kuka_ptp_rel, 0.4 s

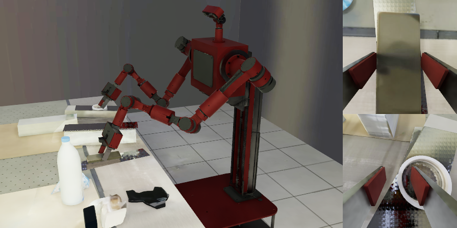R joints 125 -88 -56 -103 8 101 -36, 587 -473 85, 64 6 -76, 9 -100 0, 40. L joints -134 -102 141 -64 -6 83 -50, 724 134 39, 45 -1 -89, -1 -100 0, 71. Torso joints 565. Base. Head 0 45. Camera 1075 1844 875, -36 -87 -34, -92 38 0

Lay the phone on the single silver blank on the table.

R: PTP_REL {A1 -0.04, A2 0.02, A3 0.00, A4 0.41, A5 0.01, A6 -0.59, A7 -0.03}
R: GRIP(39.6)
L: PTP_REL {A1 0.19, A2 -1.37, A3 0.07, A4 2.13, A5 2.24, A6 0.24, A7 -4.07}
L: GRIP(30.2)
